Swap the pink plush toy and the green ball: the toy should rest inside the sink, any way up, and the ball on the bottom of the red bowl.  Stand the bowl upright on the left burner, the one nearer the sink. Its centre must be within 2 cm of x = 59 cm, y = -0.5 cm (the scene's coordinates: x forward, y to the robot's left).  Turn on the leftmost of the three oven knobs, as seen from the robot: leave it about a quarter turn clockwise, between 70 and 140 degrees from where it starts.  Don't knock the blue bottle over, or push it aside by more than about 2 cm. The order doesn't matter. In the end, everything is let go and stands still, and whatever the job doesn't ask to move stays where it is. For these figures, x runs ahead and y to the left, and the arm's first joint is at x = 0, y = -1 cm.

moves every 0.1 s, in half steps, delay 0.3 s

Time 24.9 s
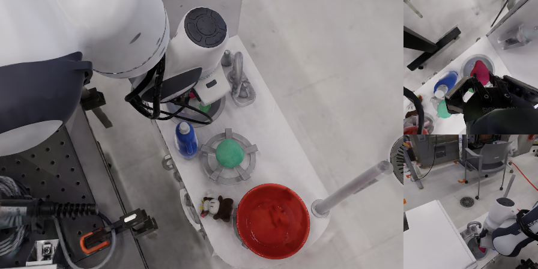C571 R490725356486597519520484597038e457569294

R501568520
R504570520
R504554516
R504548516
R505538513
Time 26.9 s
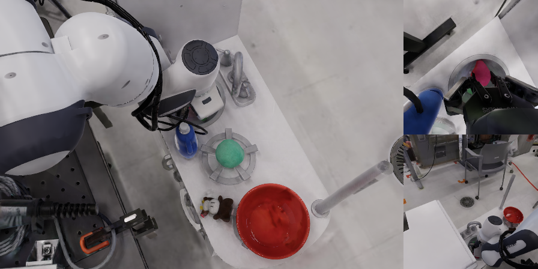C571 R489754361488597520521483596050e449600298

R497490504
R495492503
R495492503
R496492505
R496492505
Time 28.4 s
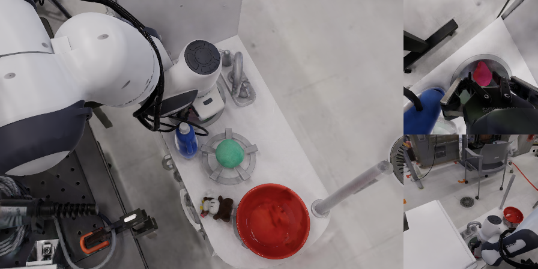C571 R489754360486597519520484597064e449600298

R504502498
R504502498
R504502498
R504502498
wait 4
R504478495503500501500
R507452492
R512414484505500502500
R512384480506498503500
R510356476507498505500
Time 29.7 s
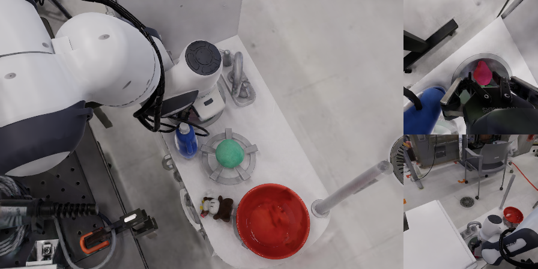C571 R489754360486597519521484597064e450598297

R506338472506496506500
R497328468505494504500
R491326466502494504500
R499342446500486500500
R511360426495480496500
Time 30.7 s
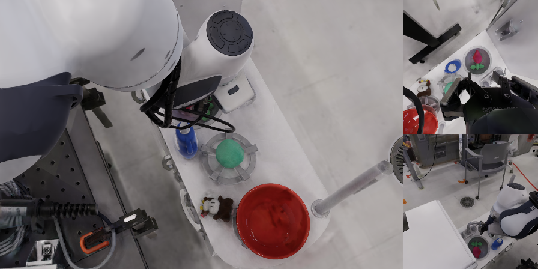C571 R501711346488597521516481597069e460557284

R537496442491474491505
R545494440491474491500
R539492454492478493500
R538492461493480495500
R535494468494482494500
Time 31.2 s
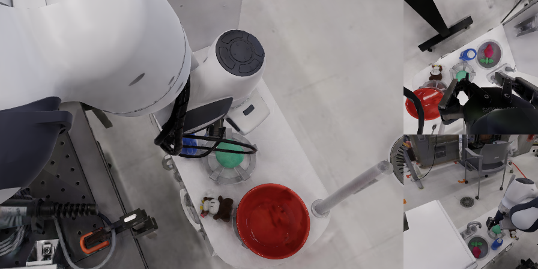C571 R507710332491598515503485599077e461554280

R535494472494482494500
R534496475494484494500
R533496480495486496500
R527496490496488497500
R526496493496488497505
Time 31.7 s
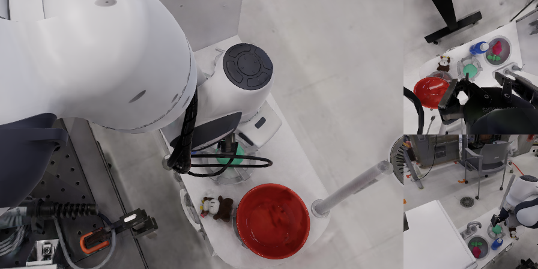C571 R512710323494599511494488599077e461553277

R526496493496488497505
R528496492496488497500
R528496489495488496500
R527496490496490497500
R524498494496490497500
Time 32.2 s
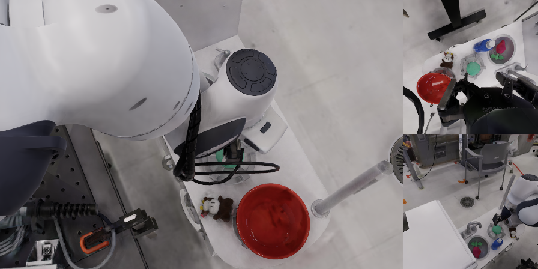C571 R514710320495599510490490599082e461553276

R521496500497492499500
R520496503497492499500
R518496504497494499500
R516496505497494499500
R514498504497494499500
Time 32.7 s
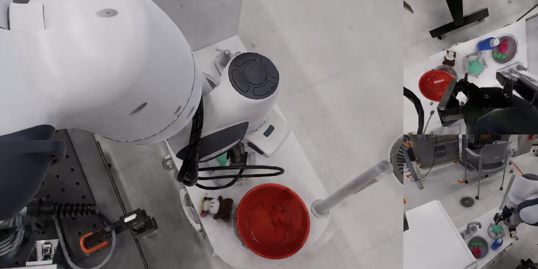C571 R515710318496600509488491599082e461553276

R509500504
R503502505
R498504505
R498506505
R497506504
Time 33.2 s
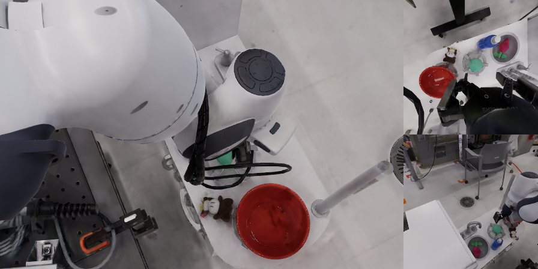C571 R518709318497600508486492599082e461553276

R501506502
R502506499
R502504499
R502504499
hold
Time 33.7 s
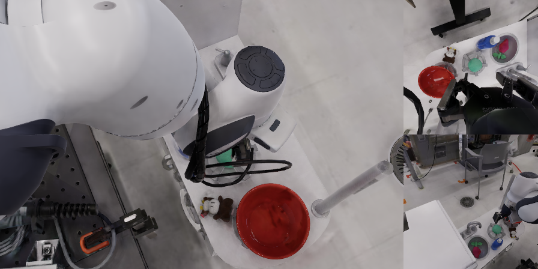C571 R517709319497600508485492599082e461553277

hold
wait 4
R501528497
R504558495
R504556495
R506574499
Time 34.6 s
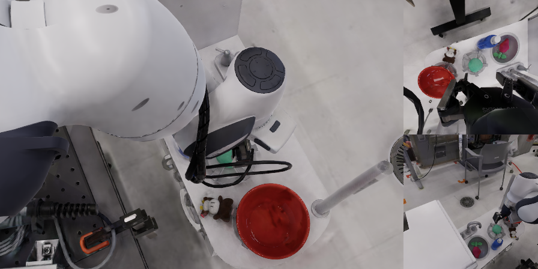C571 R517710319497600508485492599082e461554277

R510584502
R512588505
R512596510
R511598512504498495500
R514586513504498495500
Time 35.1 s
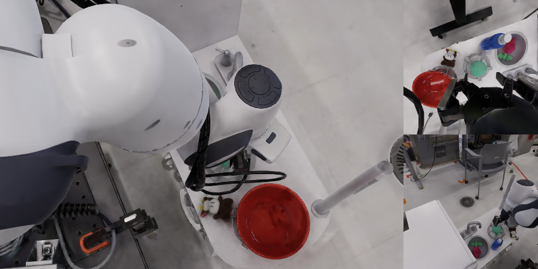C571 R516720317495600507487493599082e462563277

R514574513503498494500
R516548512503498494460
R516526512503498494460
R516510509502498495460
R515502508502498495460
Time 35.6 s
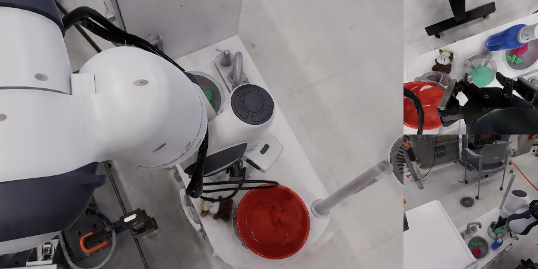C571 R516736317494600507487492599080e462577278

R511502503503498496460
R509502500503498496460
R507502501501498497460
R507502501501500497460
R505502502
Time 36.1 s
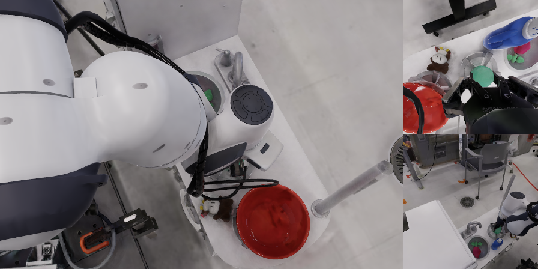C571 R517738319495600507486492599056e462581279

R504502500
hold
hold
R500478500
R499458498
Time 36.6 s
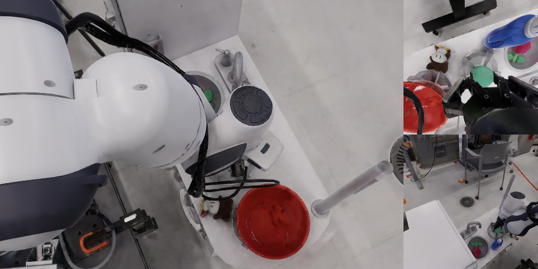C571 R517738319496600508485492599056e462580279

R496424497
R492394498
R489370492
R476360485
R470370477499502507490
R464386471498504510490
R460410471499504512490
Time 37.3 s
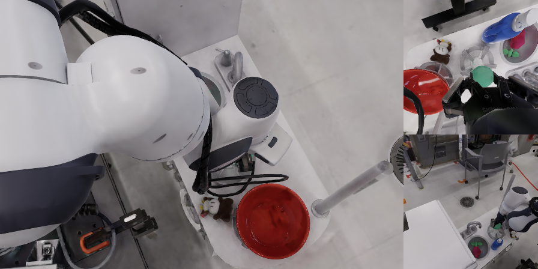C571 R522728320500600509484491598056e462573279

R457428475499502512490
R453448484499502512490
R451462492500502513490
R452470498500500513490
R454474499500500513490
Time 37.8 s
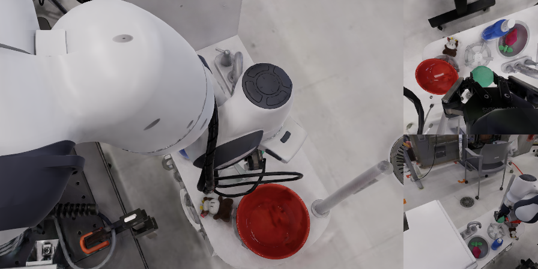C571 R525714316502600508485492599056e462560276

R457474500499500512490
R459472499499500512490
R462474497499500512490
R469482496500500509490
R478490496
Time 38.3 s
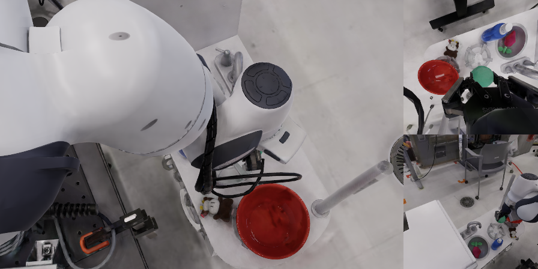C571 R524712316501600508485492599056e462557275

R486500496
R495506498
R501508502
R506506503
R508504502
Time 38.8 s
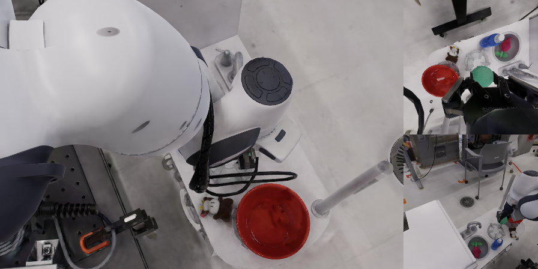C571 R519709315496600508486491599056e462553273

R508506502
R508504502
R508504502
R508504502
R508506502
R506506503
R504506503
R502506504
R501506502
R501504502
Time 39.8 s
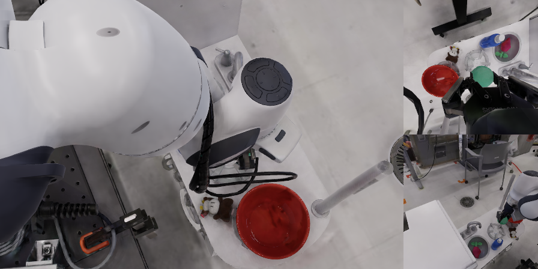C571 R519709315496600508485491599056e462553273

hold
hold
hold
hold
R501502497e499500507
